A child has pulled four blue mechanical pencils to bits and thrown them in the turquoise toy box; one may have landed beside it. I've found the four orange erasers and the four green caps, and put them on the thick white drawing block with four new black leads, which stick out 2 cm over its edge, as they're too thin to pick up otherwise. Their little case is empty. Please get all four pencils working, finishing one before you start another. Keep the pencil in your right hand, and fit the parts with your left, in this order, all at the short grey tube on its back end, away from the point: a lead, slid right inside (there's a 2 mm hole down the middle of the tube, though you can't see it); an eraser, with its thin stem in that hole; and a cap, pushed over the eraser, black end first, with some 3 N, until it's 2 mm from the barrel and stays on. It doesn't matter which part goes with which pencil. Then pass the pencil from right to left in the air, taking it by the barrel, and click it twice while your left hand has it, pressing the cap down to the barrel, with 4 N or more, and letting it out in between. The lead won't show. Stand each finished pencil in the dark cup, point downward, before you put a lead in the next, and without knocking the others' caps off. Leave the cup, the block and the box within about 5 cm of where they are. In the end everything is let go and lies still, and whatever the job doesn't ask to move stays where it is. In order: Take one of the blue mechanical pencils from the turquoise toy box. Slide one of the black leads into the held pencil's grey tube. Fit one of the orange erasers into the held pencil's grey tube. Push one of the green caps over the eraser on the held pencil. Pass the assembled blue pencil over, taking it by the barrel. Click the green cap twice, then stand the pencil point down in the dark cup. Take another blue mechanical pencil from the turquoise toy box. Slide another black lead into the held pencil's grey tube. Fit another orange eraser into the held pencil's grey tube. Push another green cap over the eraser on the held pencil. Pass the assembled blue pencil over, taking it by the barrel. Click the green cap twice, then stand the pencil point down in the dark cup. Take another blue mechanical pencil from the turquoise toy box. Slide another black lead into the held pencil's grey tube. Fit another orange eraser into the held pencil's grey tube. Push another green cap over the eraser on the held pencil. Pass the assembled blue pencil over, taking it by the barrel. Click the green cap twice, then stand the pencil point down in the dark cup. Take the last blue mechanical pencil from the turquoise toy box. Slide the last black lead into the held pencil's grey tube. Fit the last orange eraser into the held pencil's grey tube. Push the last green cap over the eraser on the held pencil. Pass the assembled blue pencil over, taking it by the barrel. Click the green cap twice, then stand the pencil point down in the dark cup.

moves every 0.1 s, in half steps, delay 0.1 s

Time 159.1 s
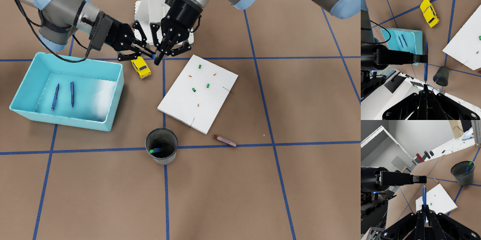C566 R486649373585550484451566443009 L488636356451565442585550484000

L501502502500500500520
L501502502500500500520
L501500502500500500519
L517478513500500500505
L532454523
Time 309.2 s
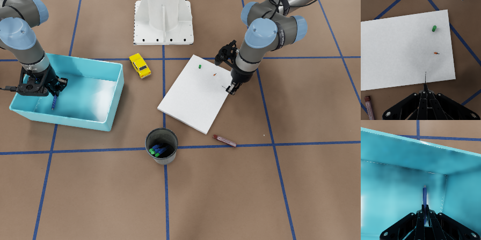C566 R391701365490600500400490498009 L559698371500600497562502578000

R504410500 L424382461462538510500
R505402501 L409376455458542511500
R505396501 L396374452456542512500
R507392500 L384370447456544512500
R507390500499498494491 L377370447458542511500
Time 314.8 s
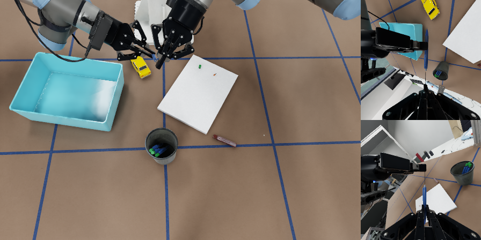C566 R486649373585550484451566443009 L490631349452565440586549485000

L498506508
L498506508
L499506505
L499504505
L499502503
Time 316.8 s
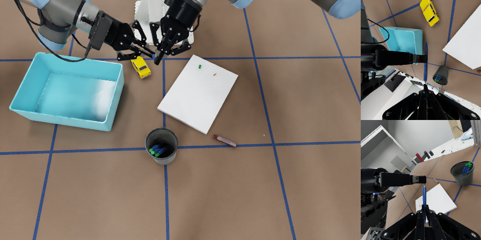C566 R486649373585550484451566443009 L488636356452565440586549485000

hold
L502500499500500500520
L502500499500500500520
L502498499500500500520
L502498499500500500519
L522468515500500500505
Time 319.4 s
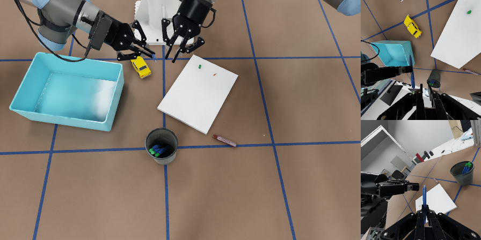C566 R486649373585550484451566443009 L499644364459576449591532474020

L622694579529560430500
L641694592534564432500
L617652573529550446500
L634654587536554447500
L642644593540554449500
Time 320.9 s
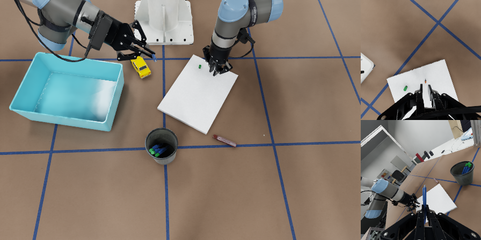C566 R486649373585550484451566443009 L541695392500600500566500424020

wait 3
L500502500
L500504500
L500506500
L503508501500498500500
L503508501
L503508501
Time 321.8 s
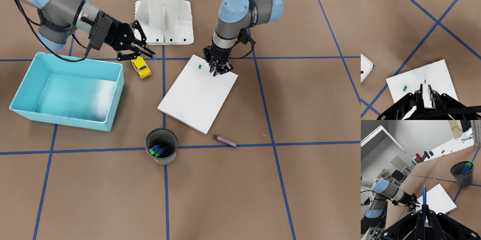C566 R486649373585550484451566443009 L541696392499600500566500424020

L503510501502498499500
L501510502
L501510502502498499500
L501508502
L500506500
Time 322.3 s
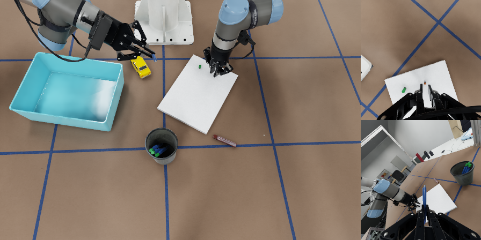C566 R486649373585550484451566443009 L542697392500600500566500425020

L500506500
L500508500
L498508501
L498508501
L498508501
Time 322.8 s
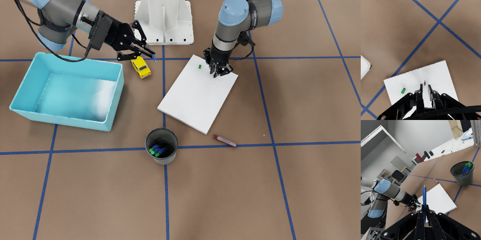C566 R486649373585550484451566443009 L542698392500600501567501425020

L498508501
L499510503
L499510503
L499510503
L499510503
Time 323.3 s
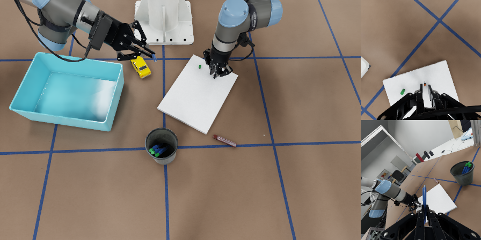C566 R486649373585550484451566443009 L542699392500600501567501425020

L499508503
L499506503
L498504501
hold
hold
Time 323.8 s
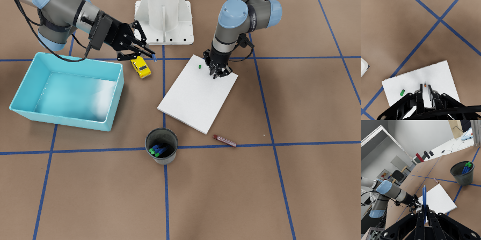C566 R486649373585550484451566443009 L542700392500600501567501425020

hold
L498500501498500501480
L498500501498498501480
L500500500500498500480
hold
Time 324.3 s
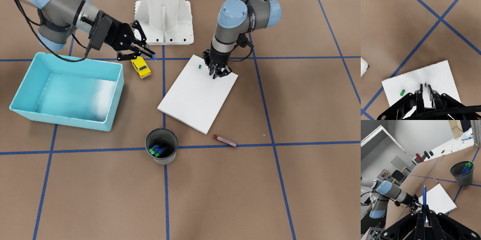C566 R486649373585550484451566443009 L542700392500600500567500426013

L500498500500500500495
L500498500
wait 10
L493470492497494506497
L487438485494486513497
L472412472490478522497
L461396460485470530497
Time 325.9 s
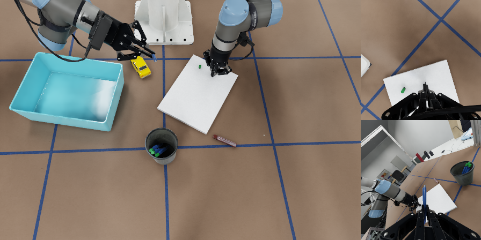C566 R486649373585550484451566443009 L541697391498600499568501427004

L446388451483464535497
L435384440483462538497
L425380430481460539497
L416378424482460541497
L409376419480460542497
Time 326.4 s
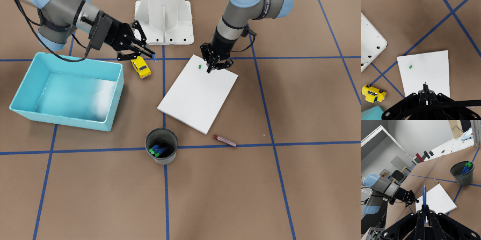C566 R486649373585550484451566443009 L533681383482598489580508440004

L402376416480460542497
L398378416480460542497
L395378415482460541497
L394380416482460541497
L392382417480460542497
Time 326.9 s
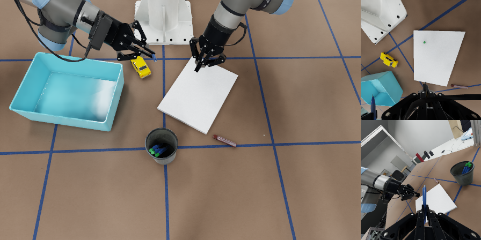C566 R486649373585550484451566443009 L519663371466590473588521457004

L392386422480460542497
L394392425480460542497
L397400435480460542497
L401406442480460542497
L402410455483462538497
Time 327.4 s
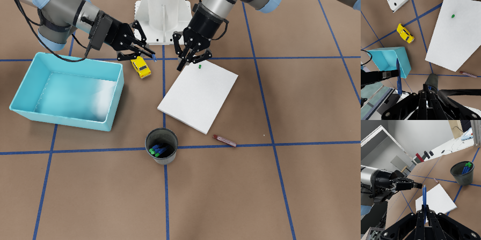C566 R486649373585550484451566443009 L503646359455578456589536472004

L401412465483466535497
L425434479489474525497
L447456489494484517497
L469476495496490509497
L483488498499496505497
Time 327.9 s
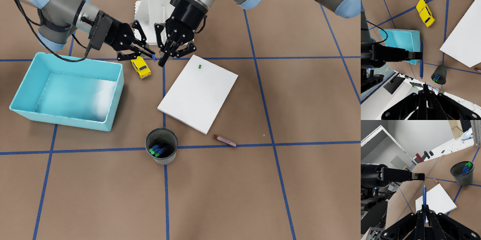C566 R486649373585550484451566443009 L491635354452567443586548483004

L491494501
L494498501
L497500502
hold
hold
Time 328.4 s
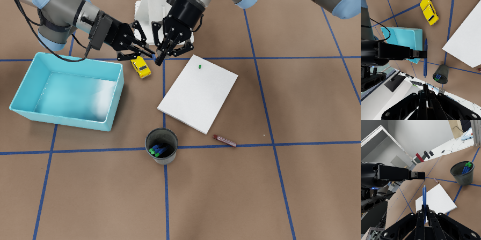C566 R486649373585550484451566443009 L489634353451565442585549484004

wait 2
L500502500
L498504501
L498506504
L497508506
L496508509
L498506508
L498506508
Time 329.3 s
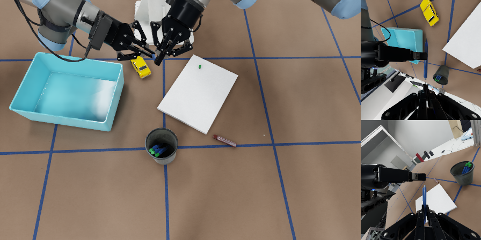C566 R486649373585550484451566443009 L489635354451565442585550484004

L498506508
L500506507
L500506507
L500504507
L500504507
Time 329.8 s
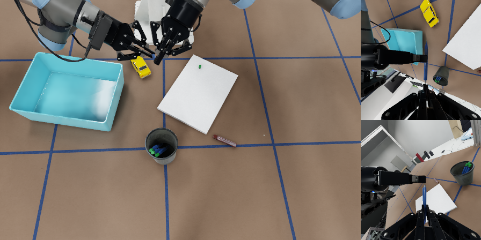C566 R486649373585550484451566443009 L488636356451565442585549484004

L500504507
L500504507
L500504507
L500504507
L500504507
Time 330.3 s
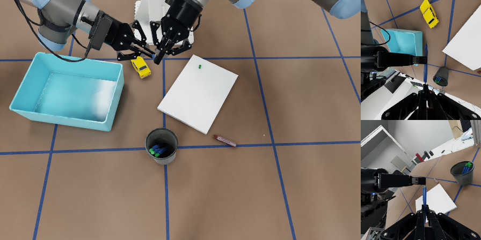C566 R486649373585550484451566443009 L488636357451565442585549484004

L500504507
L500504507
L499504505
L500502504
hold
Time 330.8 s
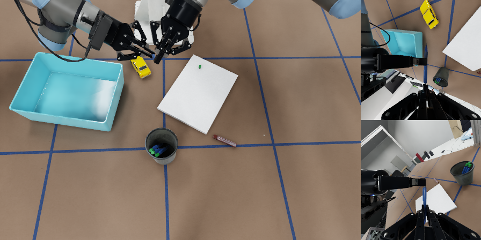C566 R486649373585550484451566443009 L488637357451565442585549484004

hold
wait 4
L500500500500500500521
L500500500500500500521
L500500500500500500521
L500500500500500500521
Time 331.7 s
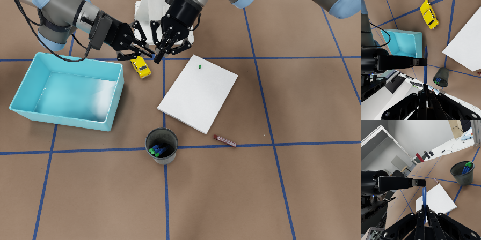C566 R486649373585550484451566443009 L488637358451565442585550484010

L521468513500500500507
L542436529
L541438527
L534450522
L520470514
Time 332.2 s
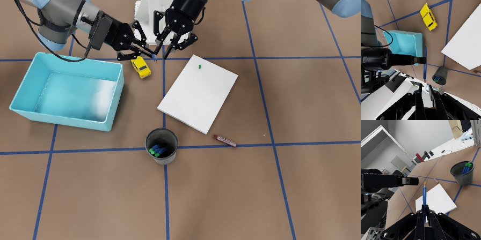C566 R486649373585550484451566443009 L492632360451565442585550484024

L511484507
L504494502
hold
L496504498
L495506496
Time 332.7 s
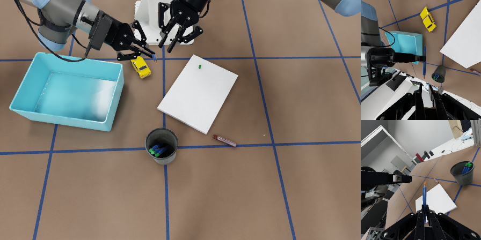C566 R486649373585550484451566443009 L494628362451565442585550484024

L495506496
L496504498
L496502498
hold
hold
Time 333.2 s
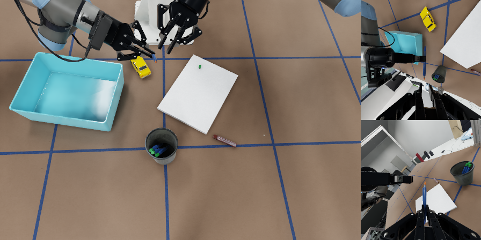C566 R486649373585550484451566443009 L493629361451565442585549484024

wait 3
L511532515500504493500
L538616554501516474500
L583724611502532448500
L577710605501530451500
L623776655503546433500
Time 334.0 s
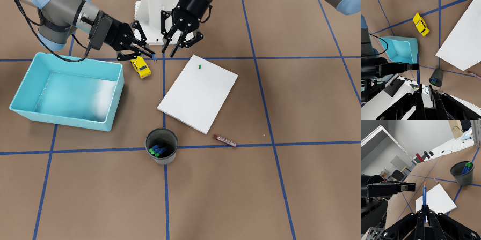C566 R486649373585550484451566443009 L497641367454570445589542480024

L599710623502536448500
L639748660505548437500
L612684625504538451500
L636696643504546447500
L603640606503534461500
